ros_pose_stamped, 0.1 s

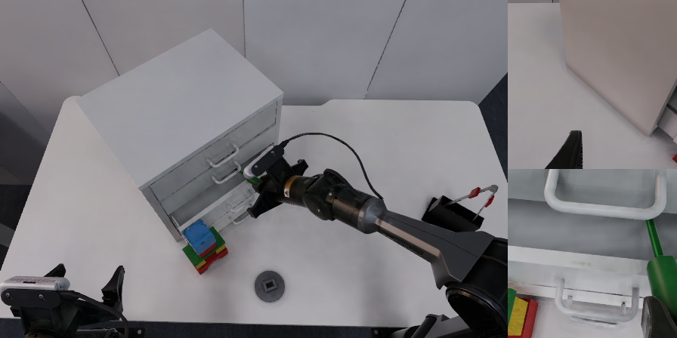R 327 -9 201, 46 48 -75, 71 -70 -1, 19. L 113 295 293, 86 -4 -51, -4 -100 1, 99. Camera -11 6 892, 48 0 -88, -1 -100 -1
right_pose: {position: {x: 0.3273, y: -0.0086, z: 0.2010}, orientation: {x: -0.863, y: -0.360, z: -0.324, w: 0.142}}
right_gripper: {position: 0.0189}
left_pose: {position: {x: 0.1129, y: 0.2945, z: 0.2930}, orientation: {x: 0.869, y: -0.015, z: 0.494, w: 0.016}}
left_gripper: {position: 0.0992}

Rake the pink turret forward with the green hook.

right_pose: {position: {x: 0.3402, y: -0.0329, z: 0.2088}, orientation: {x: -0.878, y: -0.342, z: -0.311, w: 0.124}}
right_gripper: {position: 0.0000}
left_pose: {position: {x: 0.1130, y: 0.2944, z: 0.2932}, orientation: {x: 0.869, y: -0.015, z: 0.494, w: 0.016}}
